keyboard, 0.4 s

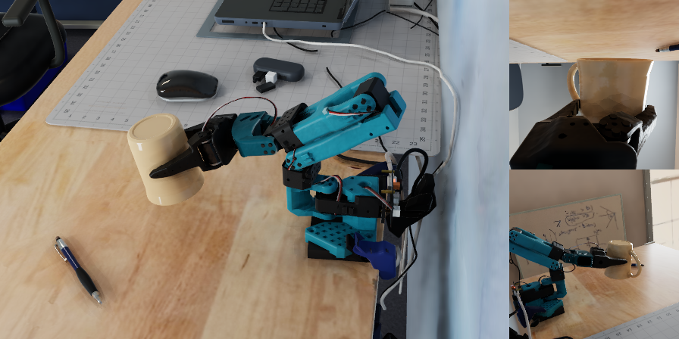R -144 502 672, -88 29 38, -39 1 -92, 73. Camera 596, -4 63 77, 100 7 0

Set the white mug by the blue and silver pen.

> a4 f13 s16 k1 q5 l2 x41
